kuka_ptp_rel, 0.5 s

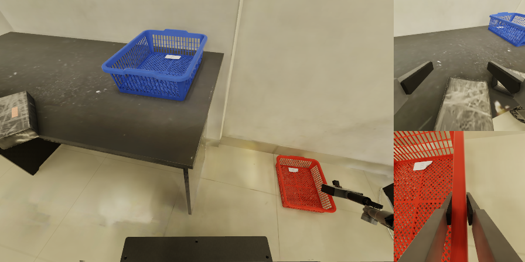R joints 129 -54 -74 13 92 34 -100, 578 -779 75, 62 0 -78, -16 -98 -12, 14. L joints -136 -49 57 -100 -70 113 24, 589 682 860, 76 -44 -47, -50 -86 -1, 82. Torso joints 139. Base. Camera 145 1 1071, 67 0 -75, -1 -100 0

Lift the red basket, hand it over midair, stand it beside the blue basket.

R: PTP_REL {A1 -0.50, A2 -0.03, A3 0.34, A4 -0.84, A5 -0.66, A6 -0.08, A7 0.52}
R: GRIP(0.0)
L: PTP_REL {A1 -0.09, A2 0.04, A3 0.07, A4 0.04, A5 -0.02, A6 0.01, A7 -0.06}
L: GRIP(81.5)
